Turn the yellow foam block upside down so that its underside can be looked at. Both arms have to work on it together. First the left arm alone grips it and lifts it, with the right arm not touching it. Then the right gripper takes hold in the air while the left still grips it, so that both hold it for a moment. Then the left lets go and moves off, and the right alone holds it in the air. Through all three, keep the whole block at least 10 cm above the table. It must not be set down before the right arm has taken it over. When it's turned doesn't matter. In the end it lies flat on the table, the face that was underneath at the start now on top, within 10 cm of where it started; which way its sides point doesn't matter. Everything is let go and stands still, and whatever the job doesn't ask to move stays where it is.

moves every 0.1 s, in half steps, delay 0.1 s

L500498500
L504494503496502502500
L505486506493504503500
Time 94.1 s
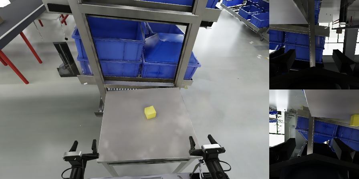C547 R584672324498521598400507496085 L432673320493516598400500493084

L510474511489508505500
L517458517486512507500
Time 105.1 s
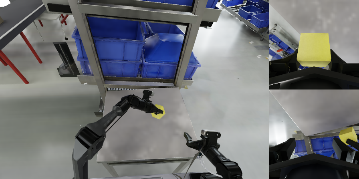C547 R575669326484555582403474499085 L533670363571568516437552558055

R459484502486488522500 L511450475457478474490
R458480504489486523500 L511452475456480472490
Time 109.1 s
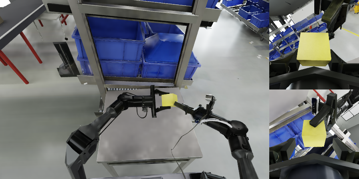C547 R551627345429520568443427462085 L542630354600506503499546411055

hold
R483506517 L501502502500500500490
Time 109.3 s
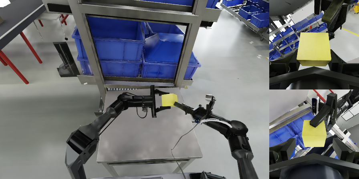C547 R551627345429520568443427462085 L542630354600507503499546411055

R471510529499500498500
R469514539
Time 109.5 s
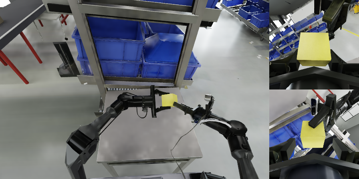C547 R548627345428519567444428460085 L542630354600507503499546411055

R482510537498504496500 L501500502500500500504
R485506534
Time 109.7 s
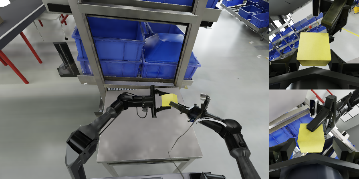C547 R545629347428520566444427461085 L542630354600507503499546411055

R487502528 L501500502500500500490
R485498525
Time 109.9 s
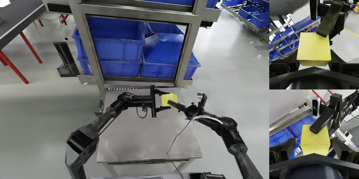C547 R544631350428521566443427462085 L542630354600507503499546411055

R488498521 L501502502500500500504
R490498520
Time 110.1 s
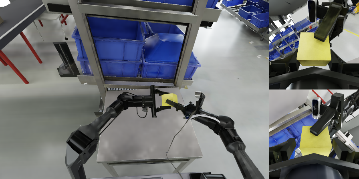C547 R542631352428522566443427463085 L542630354600507503499546411055

R491496518 L500502500500500500490
R491496518
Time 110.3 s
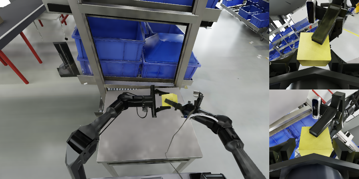C547 R541632353429522567443427463085 L542630354600507503499546411055

R492496515
R496494511503502496463 L500500500500500500504
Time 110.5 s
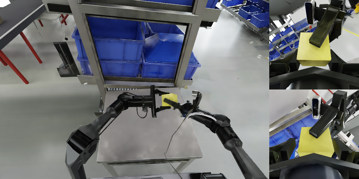C547 R541632354429522567443426463085 L542630354600507503499546411055

R498492505503502496463
R502490504505500496477 L500500500500500500490
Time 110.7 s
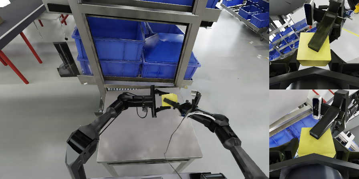C547 R540632355429522567443426463064 L542631354600507503499546411055

R502494504503500496490
R504494503503502496491 L499498498500500500504
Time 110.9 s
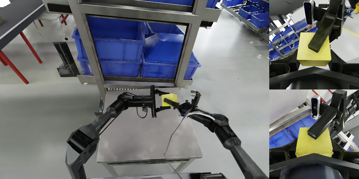C547 R540632354429522567443426463057 L542631354600507503499546411055

R504494503503502496491
R504494503 L501498497500500500490
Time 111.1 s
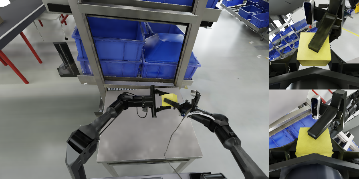C547 R540632355429522567443426463057 L542631354600507503499546411055

R503494501 L501498497
R503494501 L499500498500500500504
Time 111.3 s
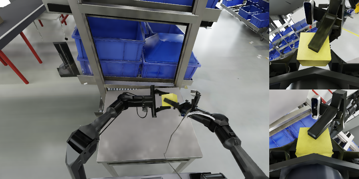C547 R540632355429522567443427463057 L542631354600507503499546411055

R503496501 L501500497
R501496502 L501500497501500502490
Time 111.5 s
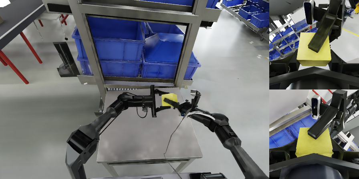C547 R540632355429522567443427463057 L542630354600506503500546411055

hold
L502502499501500502504
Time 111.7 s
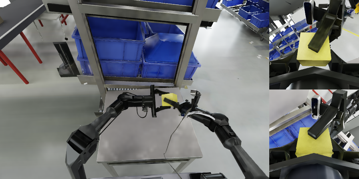C547 R540631355429522567443427463057 L542630355600506503500546411055

hold
hold
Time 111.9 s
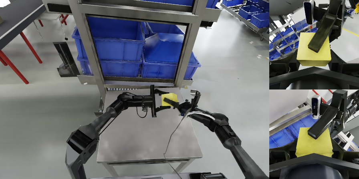C547 R540631355429522567443427463057 L542630355600506503500546411055

L502502499501500502531
L502502499500500500531
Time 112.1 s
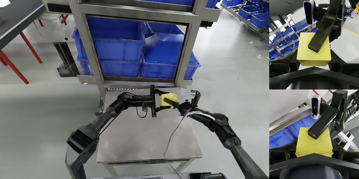C547 R540631355429522567442427463057 L542630354600507503500546411059

L502500499500500500520
R495502494
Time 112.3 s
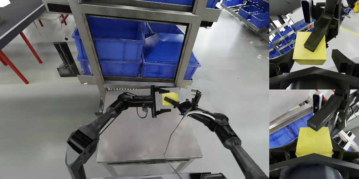C547 R541631356431522569441428463057 L542631354600508503499547412082

R497502493
R496504495
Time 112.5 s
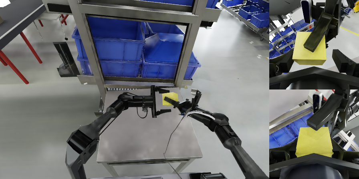C547 R541631356430522569441428463057 L542631354600508503499547412084

R496504495
R498504496 L469498504
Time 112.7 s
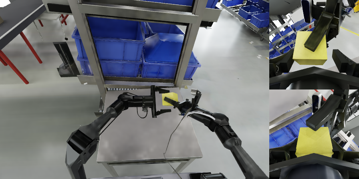C547 R540631355430522568441428462057 L542631354600508503499547412084

R499504498 L438496505
R500504500 L427496503
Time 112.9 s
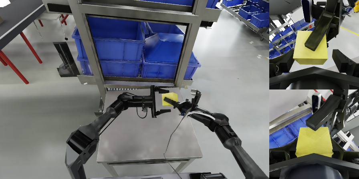C547 R540631355429522568442428462057 L541631354600508503499546411084

R502504499 L421484515504494498500
L423478525507492497500
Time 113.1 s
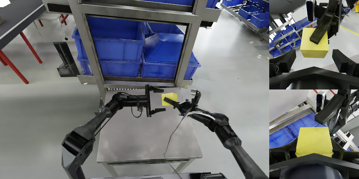C547 R540631355429522567442428462057 L534630356600507505501545411084

L422474532509490496500
L444484522508494498500
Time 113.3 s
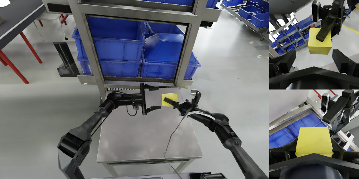C547 R540631355429522567442428463057 L526627359599506509506548412084

R493508503497496495490 L457470516512494497500
R483518506494492487490 L465452514515494495500
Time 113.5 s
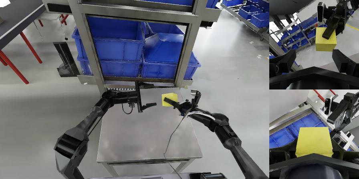C547 R540631355429522567442428463057 L523625361599505512508549413084

R477522507491488485490 L463440515519494493500
R468538513486484475490 L467426509523494493500
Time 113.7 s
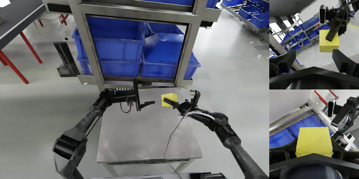C547 R539633355429525566440429463057 L520621362599503514510552415084

R463550515484482470490 L475424498523496493500
R463560520482482462490 L485448496518500496500
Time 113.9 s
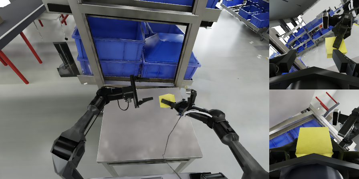C547 R537635356428532561438432462057 L518615363599500516513557419084

R469564523483484459490 L493474499510500498500
R476566529486488456490 L495498504
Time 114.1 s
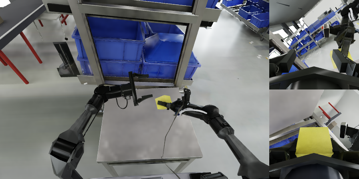C547 R533641357428543554433436462057 L517610362599498516514561422084

R482566533490490454490 L496504506
R487566539493494452490 L496504506
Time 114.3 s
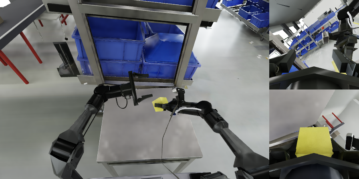C547 R531647358430555547428442461057 L517609362599497516514561422084

R491562546498496453490 L496504506
R494558554504500452490 L498504505
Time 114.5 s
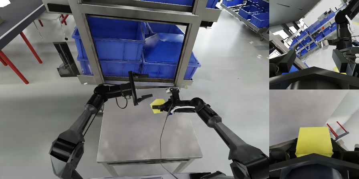C547 R529653360437565541423450461057 L517609362599497516514561422084

R497552559510500451490 L497504504
R498546567517502452490 L499504503
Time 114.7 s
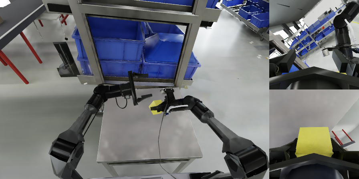C547 R528660362445575538418460460057 L516609362599497516514562423084

R497542574524502451490 L501504502
R493538576529502458490 L501504502
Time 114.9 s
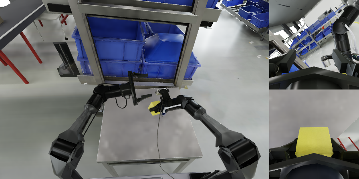C547 R528667365456582536413471459057 L516609362599497516514562423084

R489534580535500462490 L501504502
R482532575537498471490
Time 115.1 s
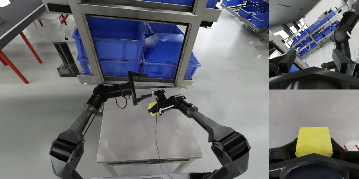C547 R527673369466587537411483458057 L516609362599497516514562423084

R478532570538496478490
R478526557535494486490
